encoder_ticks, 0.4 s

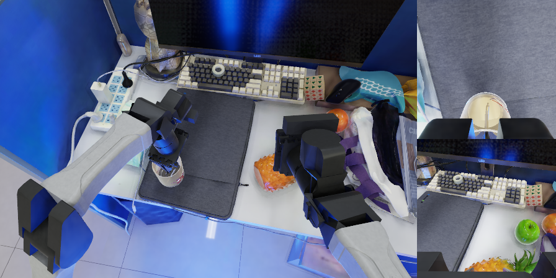R joints 22 99 79 -12 6 4, 466 -132 185, 83 21 -52, 25 -97 0, 39. L joints -19 129 117 -70 -1 -8, 408 161 79, 14 -3 -99, -18 -98 0, 3. Camera 159 -20 763, 47 12 -88, 20 -98 -2
2300,3174,2949,1915,2120,2091,39,1832,3521,3384,1256,2032,1953,3

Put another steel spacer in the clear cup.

2300,3174,2949,1915,2120,2091,39,1832,3521,3384,1256,2032,1957,14
